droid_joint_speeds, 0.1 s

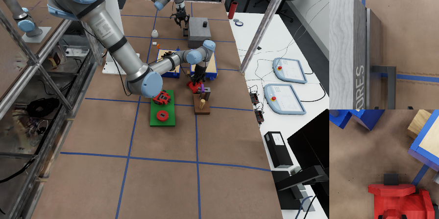R joints 47 -47 72 -92 123 -76, 598 -238 57, -10 -6 -99, 83 54 -12, 29. L joints -47 -96 -107 -111 -110 31, 503 420 116, 24 0 -97, -97 -2 -24, 42. Camera 421 -1147 986, -3 58 -82, 100 6 1

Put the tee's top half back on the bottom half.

[0.04, 0.00, 0.14, -0.15, 0.02, -0.04, 1.00, 0.00, 0.00, 0.00, 0.00, 0.00, 0.00, 0.52]
